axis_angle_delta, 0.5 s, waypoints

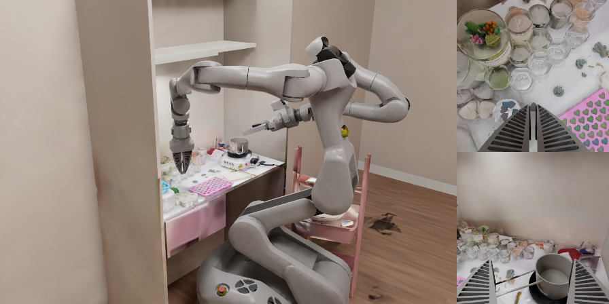R 353 -262 205, 92 -1 -38, -2 -100 -2, 119. L 562 31 78, 9 -18 -98, -78 -62 4, 8. Camera -301 1666 836, 35 -87 -34, -93 -37 0

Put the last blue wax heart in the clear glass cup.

right gripper: 11.9
left position: 1.9 3.4 0.0; rotation: -0.22 -0.34 0.92 0.8; gripper: 0.3
